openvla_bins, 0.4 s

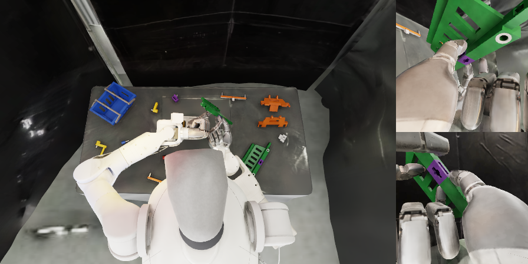R 99 -60 1028, -9 -83 -55, 64 38 -67, 19, tips -45 -80 196, -43 -106 196, -25 -77 96, -5 -80 91, 13 -87 82. L 68 -72 993, 64 -76 12, 70 51 -49, 32, tips -47 74 196, -45 116 196, -25 77 98, -4 79 93, 14 85 83. Camera 1210, 0 -32 -95

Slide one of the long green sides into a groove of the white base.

128 128 128 128 128 128 0 128 128 128 128 128 128 128 128 128 128 128 128 128 128 128 120 137 126 128 128 128 96 128 128 128 128 128 128 128 128 128 128 128 128 128 128 128
